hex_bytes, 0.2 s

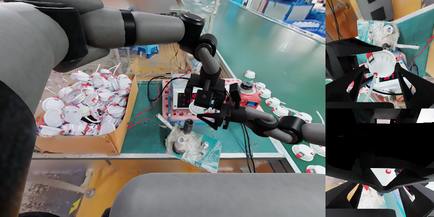R 143 348 337, -92 14 36, 36 0 93, 75. L 138 326 344, 0 100 -1, -94 0 35, 78. Base. Camera 556, 0 72 70, 100 0 0

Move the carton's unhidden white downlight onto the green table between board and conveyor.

8008008008008008006508127DE7138078018191FD800800800
